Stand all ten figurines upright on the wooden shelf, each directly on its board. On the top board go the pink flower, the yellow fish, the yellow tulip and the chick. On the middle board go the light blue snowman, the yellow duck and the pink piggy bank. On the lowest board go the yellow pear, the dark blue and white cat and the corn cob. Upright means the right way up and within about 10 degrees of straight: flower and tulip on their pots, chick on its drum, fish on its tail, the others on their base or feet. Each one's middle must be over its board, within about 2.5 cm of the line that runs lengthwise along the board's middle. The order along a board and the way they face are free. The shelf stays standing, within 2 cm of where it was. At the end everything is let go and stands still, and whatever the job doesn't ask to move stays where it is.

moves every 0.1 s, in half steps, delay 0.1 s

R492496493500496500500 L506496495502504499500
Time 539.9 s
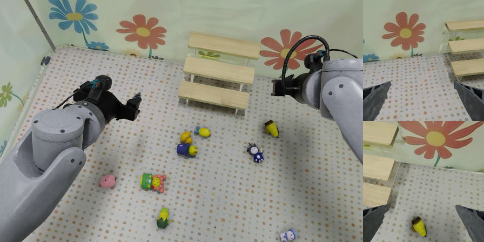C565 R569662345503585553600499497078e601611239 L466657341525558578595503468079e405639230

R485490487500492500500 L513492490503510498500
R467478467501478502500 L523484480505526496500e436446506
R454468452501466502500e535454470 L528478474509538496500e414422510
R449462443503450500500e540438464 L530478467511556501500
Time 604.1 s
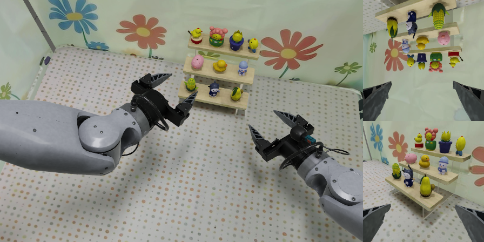C565 R552674331452529582586500551077e609602227 L502649344563530572424500565077e406579284

L495484496
L499496498
hold
hold
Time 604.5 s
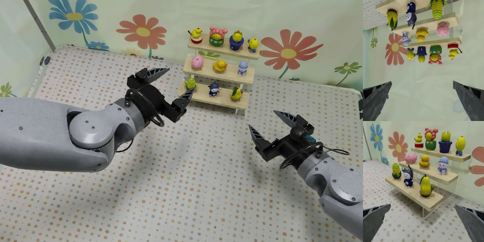C565 R552674331452529582586500551077e609602227 L501646343563529572425500566077e403577282

hold
hold
hold
hold
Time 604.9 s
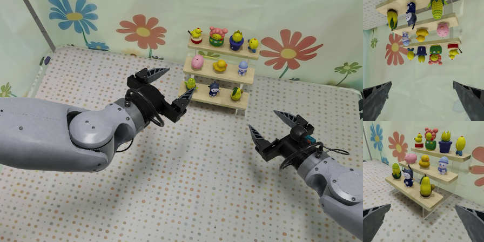C565 R552674331452529582586500551077e609602227 L501646343563529572425500566077e403577282

hold
hold
hold
hold
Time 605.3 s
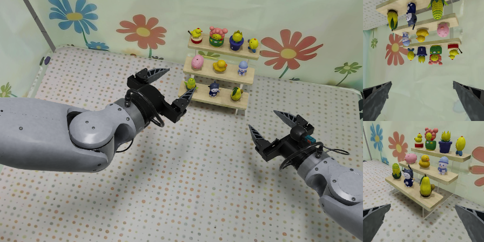C565 R552674331452529582586500551077e609602227 L501646343563529572425500566077e403577282

hold
hold
hold
hold
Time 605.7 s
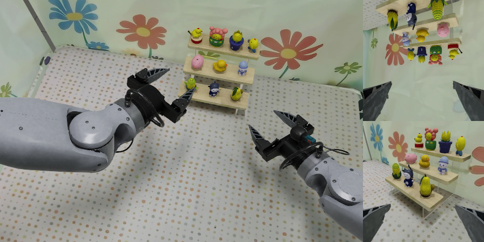C565 R552674331452529582586500551077e609602227 L501646343563529572425500566077e403577282

done
